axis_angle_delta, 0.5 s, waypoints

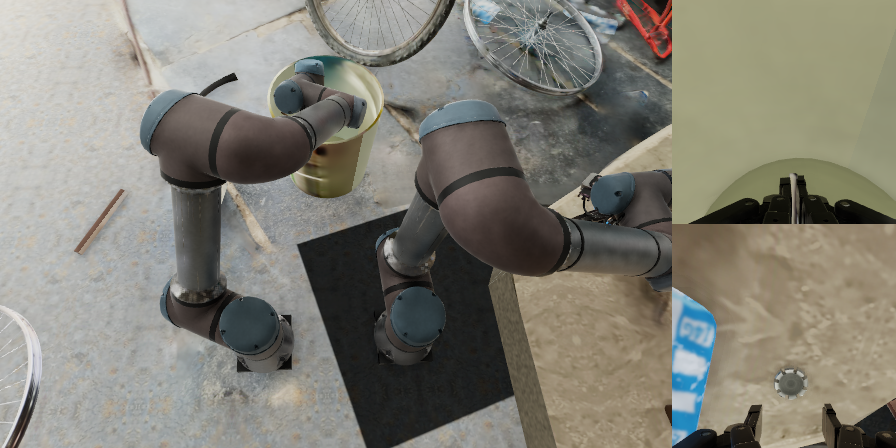R 225 -638 185, 24 5 -97, -22 98 0, 51. L 496 39 64, -47 1 -88, 45 86 -23, 6. Camera -186 14 1043, 45 -3 -89, -5 -100 1

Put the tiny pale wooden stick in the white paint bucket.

right position: 0.0 0.0 0.0
left position: -0.2 0.2 -0.7; rotation: 0.17 0.33 -0.93 0.8; gripper: 0.0
